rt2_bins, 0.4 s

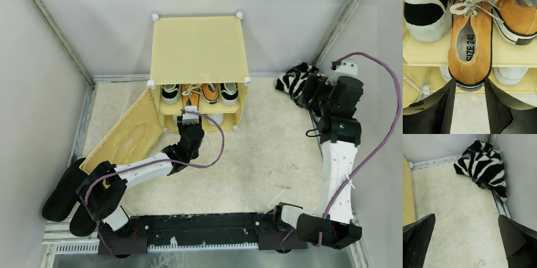R 359 -398 373, 90 -24 -37, -26 -96 -1, 85. L 378 33 201, 99 2 -16, 2 -100 2, 34. Camera -113 4 996, 47 -1 -88, -3 -100 0

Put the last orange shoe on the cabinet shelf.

0 128 128 128 128 128 128 0 162 128 127 129 126 129 153
